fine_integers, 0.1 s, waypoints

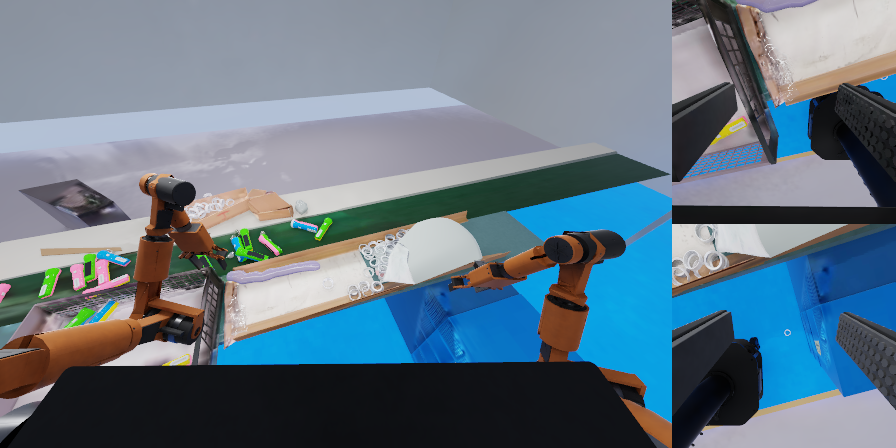R 374 -401 334, 27 2 -96, -3 -100 -3, 72. L 450 400 346, -1 1 -100, -2 -100 -1, 72. Base. Camera 58 -1 950, 70 -1 -72, -1 -100 0
37432,-40085,33367,-30883,551,-4210,7191,44971,40040,34559,-31353,342,208,7204,0,0,0

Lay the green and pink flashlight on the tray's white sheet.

37443,-40120,33414,-30881,563,-4238,7191,44975,40137,34559,-31334,336,211,7204,1523,306,-145
